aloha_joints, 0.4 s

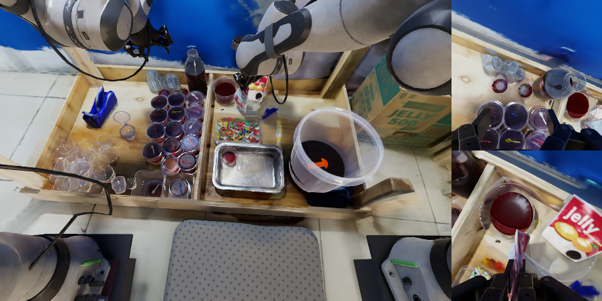R joints 33 57 -1 -87 22 155 -12, 633 -20 134, 12 23 -96, 42 -89 -16, 10. L joints -10 25 -2 -125 -2 170 -28, 640 280 281, 35 -10 -93, 26 -95 19, 73. Camera 7 51 830, 45 0 -90, 0 -100 0
[-0.175, 0.435, -0.040, -2.175, -0.030, 2.973, -0.492, 0.82, 0.569, 0.993, -0.019, -1.516, 0.377, 2.713, -0.209, 0.12]

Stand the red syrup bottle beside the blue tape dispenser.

[-0.228, 0.530, -0.046, -2.018, 0.101, 2.917, -0.344, 0.83, 0.543, 0.823, 0.020, -1.704, 0.340, 2.691, -0.417, 0.00]
